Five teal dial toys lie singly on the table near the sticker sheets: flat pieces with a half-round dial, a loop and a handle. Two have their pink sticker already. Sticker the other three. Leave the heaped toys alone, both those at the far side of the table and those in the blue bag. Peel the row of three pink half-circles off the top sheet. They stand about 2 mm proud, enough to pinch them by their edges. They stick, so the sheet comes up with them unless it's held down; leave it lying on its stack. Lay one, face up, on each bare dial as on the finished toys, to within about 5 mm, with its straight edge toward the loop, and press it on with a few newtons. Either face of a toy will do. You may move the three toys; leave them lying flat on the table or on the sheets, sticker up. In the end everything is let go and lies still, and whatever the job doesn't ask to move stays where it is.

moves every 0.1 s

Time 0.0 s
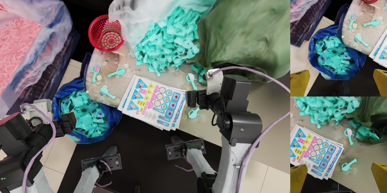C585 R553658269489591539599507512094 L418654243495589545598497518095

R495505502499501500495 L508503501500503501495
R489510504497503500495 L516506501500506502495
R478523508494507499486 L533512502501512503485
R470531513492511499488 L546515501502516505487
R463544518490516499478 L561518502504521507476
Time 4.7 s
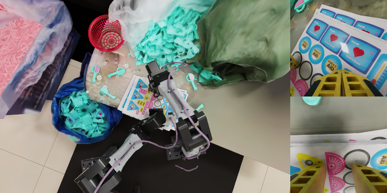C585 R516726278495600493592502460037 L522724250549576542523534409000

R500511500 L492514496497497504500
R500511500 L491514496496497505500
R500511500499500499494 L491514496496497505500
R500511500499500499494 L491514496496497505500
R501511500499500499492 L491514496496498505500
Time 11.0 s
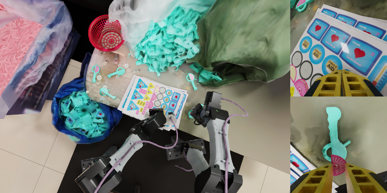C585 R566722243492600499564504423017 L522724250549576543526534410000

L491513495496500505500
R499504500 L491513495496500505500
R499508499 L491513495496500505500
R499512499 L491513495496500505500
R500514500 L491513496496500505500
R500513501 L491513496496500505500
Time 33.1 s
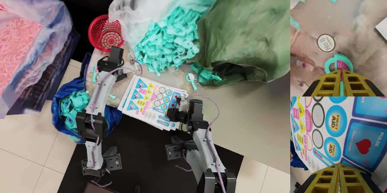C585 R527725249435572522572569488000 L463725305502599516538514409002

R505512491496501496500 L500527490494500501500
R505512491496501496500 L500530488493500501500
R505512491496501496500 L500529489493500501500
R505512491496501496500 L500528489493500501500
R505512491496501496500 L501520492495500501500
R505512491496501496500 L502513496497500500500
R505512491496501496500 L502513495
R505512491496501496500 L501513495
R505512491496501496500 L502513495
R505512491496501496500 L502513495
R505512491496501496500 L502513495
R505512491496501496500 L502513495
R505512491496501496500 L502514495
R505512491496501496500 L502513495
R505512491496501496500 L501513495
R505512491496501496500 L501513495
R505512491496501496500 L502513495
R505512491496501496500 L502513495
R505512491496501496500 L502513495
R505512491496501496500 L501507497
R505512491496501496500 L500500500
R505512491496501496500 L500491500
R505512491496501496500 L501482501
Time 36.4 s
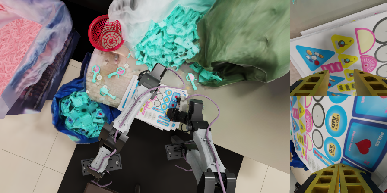C585 R527725249435572522572569488000 L502717274497600498584501445036

R505512491496501496500 L530491474498471497500
R505512491496501496500 L520494481498477497500
R505512491496501496500 L510493489499485498500
R505512491496501496500 L505493493499490499500
R505512491496501496500 L503492496500494499500
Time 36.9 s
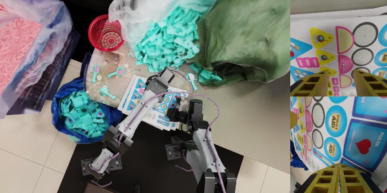C585 R527725249435572522572569488000 L509717269500600496593499464036

R505512491496501496500 L502492497500496499500
R505512491496501496500 L502492497
R505512491496501496500 L502492497
R505512491496501496500 L502492497
R505512491496501496500 L502492497
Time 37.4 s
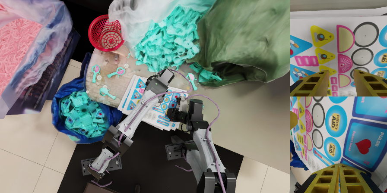C585 R527725249435572522572569488000 L509717269500600495594499467036

R505512491496501496500 L502492498
R505512491495501496500 L502492499
R505512491496501496500 L502493500
R505512491496501496500 L502493502
R505512491496501496500 L501495502
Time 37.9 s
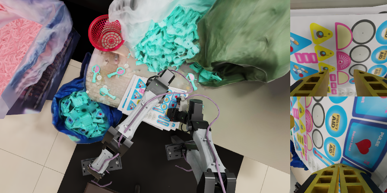C585 R527725249435572522572569488000 L509716268500600496594498467036

R505512491496501496500 L501498502
R505512491496501496500
R505512491496501496500
R505512491496501496500
R505512491496501496500 L500507500
R505512491496501496500 L501513499
R505512491496501496500 L502519498
R505512491496501496500 L502523497
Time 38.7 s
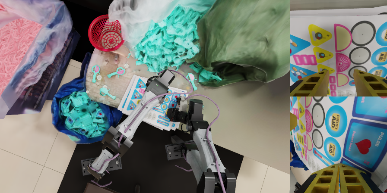C585 R527725249435572522572569488000 L510718268500600496594498466036

R505512491496501496500 L502522498
R505512491496501496500 L502520499
R505512491496501496500 L501520499
R505512491496501496500 L499521498499500501500
R505512491496501496500 L499518498
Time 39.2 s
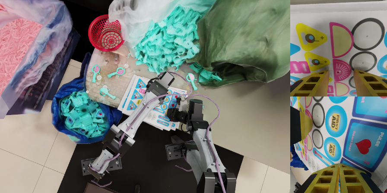C585 R527725249435572523572569488000 L510723267500600496594498466036

R505512491496501496500 L499516498
R505512491495501496500 L498516497
R505512491496501496500 L497515496498500502500
R505512491496501496500 L498513496
R505512491496501496500 L498513497
R505512491496501496500 L498513497498500502496
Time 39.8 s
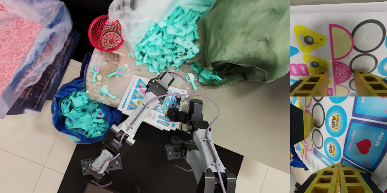C585 R527725249435572523572569488000 L510724267501600496594498466036

R505512491495501496500 L498514496
R505512491495501496500 L498514496498500502492
R505512491496501496500 L498513496498500502494
R505512491496501496500 L498513496497500502491
R505512491496501496500 L497513496497500502494
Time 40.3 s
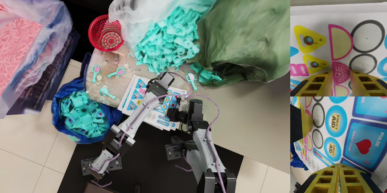C585 R527725249435572523572569488000 L510724267501600497594498466025

R505512491495501496500 L497513496497500502490
R505512491496501496500 L497514496497500502493
R505512491496501496500 L497511497498500502491
R505512491495501496500 L498508498498500501493
R505512491495501496500 L499502499499500501493
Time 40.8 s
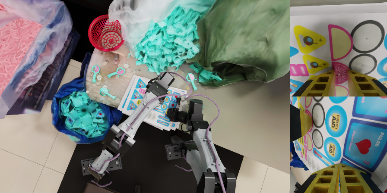C585 R527725249435572523572569488000 L510724267501600497594498466017

R505512491496501496500 L500495500500500500494
R505512491496501496500 L500488500500500500504
R505512491496501496500 L500481500
R505512491496501496500 L500473500
R505512491495501496500 L500467500
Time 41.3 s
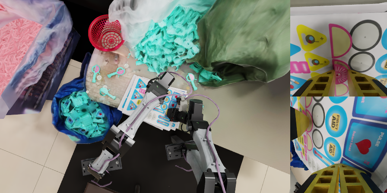C585 R527725249435572523572569488000 L510721267501600497594498466017

R505512491495501496500 L500471500
R505512491496501496500 L499479500
R505512491496501496500 L498486499
R505512491496501496500 L499487501
R505512491495501496500 L500487502
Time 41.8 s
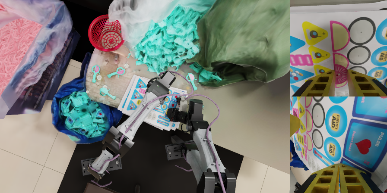C585 R527725249435572523572569488000 L510718267500600496594499466017

R505512491495501496500 L501486503
R505512491496501496500 L501487503
R505512491496501496500 L501490503
R505512491496501496500 L499495501
R505512491495501496500 L499496500
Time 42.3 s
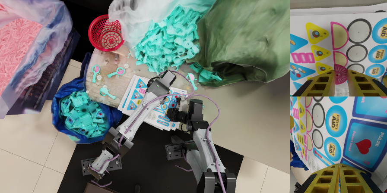C585 R527725249435572523572569488000 L510716267500600496594498466017

R505512491495501496500 L499496501
R505512491496501496500 L500496501
R505512491496501496500 L500496501
R505512491496501496500 L500496501
R505512491495501496500 L500496501
R505512491495501496500 L500496501
R505512491495501496500 L500497501
R505512491496501496500 L500497501
R505512491496501496500
R505512491496501496500
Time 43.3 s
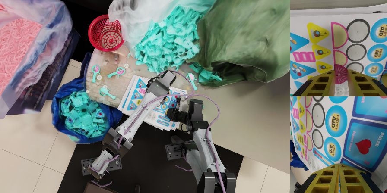C585 R527725249435572523572569488000 L510715267501600497594498466017

R505512491495501496500
R505512491495501496500
R503506495496501496500 L494499501500496500500
R501501500496501496500 L487496502500492500500
R501492500496501496500 L471493504500483500500
R501483499496501497500 L456492508500474500500
R502474500497501498538 L439494512500464500500
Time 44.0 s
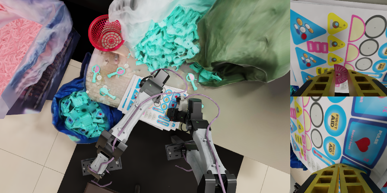C585 R527724249438576520574565485007 L502712267501600496598498481017

R500466501499500500538 L431497514500458500500
R498458502499500501540 L427502514501455500500
R497453501498500501540 L428505514501453500500
R496455501498500501540 L429508514501453500500
R496460499497500501529 L430510515501453500500
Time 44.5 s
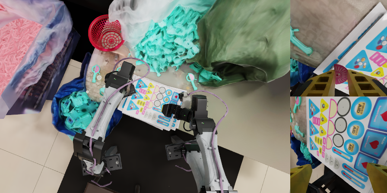C585 R527708253438576522575565487085 L472711273503600497592499539017

R497472496496500501513 L431513513501454500500
R498480495497500501505 L433515512501455500500
R498487496 L444517510501461500500
R498490497 L454517509501467500500
R498491499 L470517506500476500500
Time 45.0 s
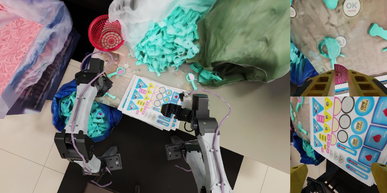C585 R527704251439577519575564484093 L447714278504600501560497580017

R499490501 L480518503499482500500
R499490502 L491518500498489500500
R498490503 L496517498497493500500
R499491503 L499516497496497500500
R499494501 L499515497496498500500
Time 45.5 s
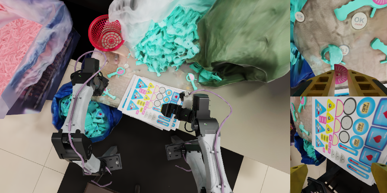C585 R527702252439576520575564485093 L445715279504600503552495586017

R499497500 L499515497496498500500
L499515496496498500500
L499515497496499500500
L499513496497499500500
L499508497
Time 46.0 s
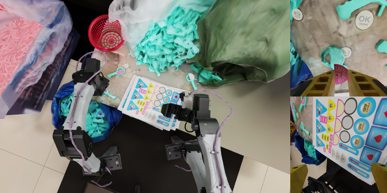C585 R527701252438576520575565485093 L445719278504600500551498586017

L499502499
hold
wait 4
L499502500
L499506500
L498510499
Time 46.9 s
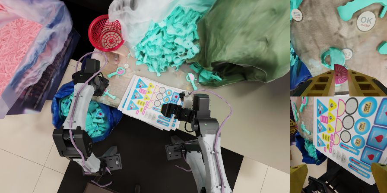C585 R526701252438576520574565485093 L444720279504600501550497587017

L497514497499501500500
L497515497
L497515498
L499513498
L499511498500503500490
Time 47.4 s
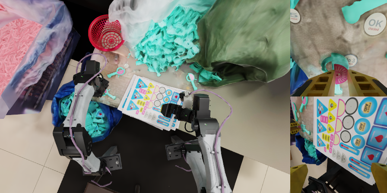C585 R526701252438576520574565485093 L443724278504600500549498587017

L500508498500503500504
L500506498
L500504499
L500503499
L500503498499502500490
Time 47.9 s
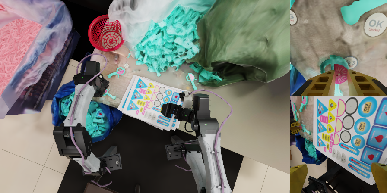C585 R526701252438576520574565485093 L443725278504600501550497587017

L500504497
L500503498499501500504
L500502498
hold
hold
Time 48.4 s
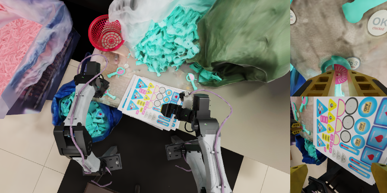C585 R526701252438576520574565485093 L443726277504600500551498586017

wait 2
L500500500
L500501500
L500502500500500500514
L500501501500500500513
L500495501500500500509
L500490501
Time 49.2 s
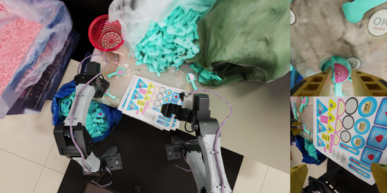C585 R526701252438576520574565485093 L443726277504600500551498586029

L500486501
L500481501
L500481503
L500483503
L500486504501500500479
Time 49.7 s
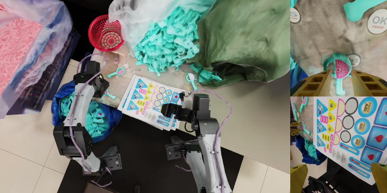C585 R526701252438576520574565485093 L443724277504600498551500586024

L500489505502500500479
L500494506502500500487
L500500505
L500505505
L500509505
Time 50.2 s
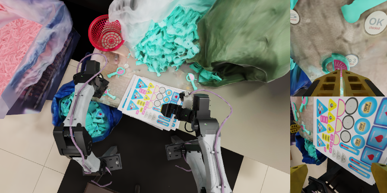C585 R526701252438576520574565485093 L443724278504600500551498586002

L500513500500500500500
L500515495498500500500
L500516493497500500500
L500517492496500500500
L500517492496500500500
L500516493496500500500
L500514494497500500500
L500512494497500500500
L500512494497500500500
L500513494497500500500
L500512494
L500513494497500500500
L500513494497500500500
L500512494497500500500
L500512494
L500513494497500500500
L500513494497500500500
L500512494
L500512494497500500500
L500513494497500500500
L500513494497500500500
L500506497
L500500500497500500500
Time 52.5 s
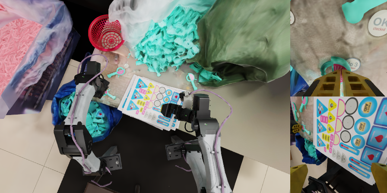C585 R526701252438576520574565485093 L443726278504600499551499586002

L500491500497500500500
L500482500
L498471493501508504519
L497463486505516507519
L492451471511528512540
